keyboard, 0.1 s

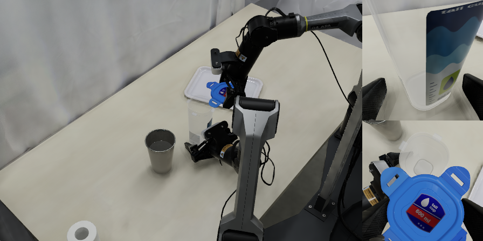R 123 755 838, -33 94 -2, -3 1 100, 88. L 61 937 820, -53 40 75, 82 1 57, 99. Camera 964, 0 72 69, 100 1 0

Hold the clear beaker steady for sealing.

R> x41 L> a2 w2
